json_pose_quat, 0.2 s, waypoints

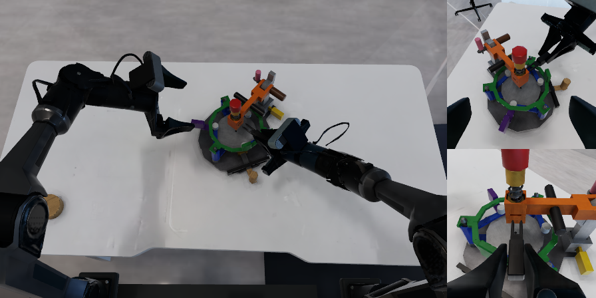R 350 -73 124, 56 67 -50, 78 -63 3, 15. L 373 103 226, 18 -80 -57, -98 -22 0, 99. Camera 2 1 852, 40 2 -92, 2 -100 -1
{"right": {"position": [0.350, -0.073, 0.124], "rotation": [0.204, -0.777, -0.381, -0.459], "gripper": 0.015}, "left": {"position": [0.373, 0.103, 0.226], "rotation": [0.287, 0.692, -0.555, 0.361], "gripper": 0.099}}

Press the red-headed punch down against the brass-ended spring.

{"right": {"position": [0.350, -0.072, 0.123], "rotation": [0.205, -0.775, -0.383, -0.458], "gripper": 0.000}, "left": {"gripper": 0.100}}
